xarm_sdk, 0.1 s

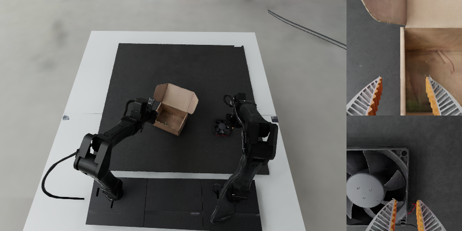R 369 -319 54, 5 -1 -100, -18 -98 0, 20. L 422 122 125, 66 -31 -69, -41 -91 2, 41. Camera -80 -14 1024, 47 3 -88, 2 -100 -2
right.set_servo_cartesian([369.1, -319.0, 53.9, 179.8, -2.8, -10.4])
right.set_gripper_position(189)
left.set_servo_cartesian([421.6, 122.5, 124.9, 178.4, -46.6, -23.1])
left.set_gripper_position(381)

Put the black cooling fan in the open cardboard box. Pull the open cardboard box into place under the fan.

right.set_servo_cartesian([372.0, -320.1, 33.3, 179.9, -3.7, -10.5])
right.set_gripper_position(181)
left.set_servo_cartesian([450.4, 110.6, 106.0, 179.5, -47.0, -22.8])
left.set_gripper_position(318)
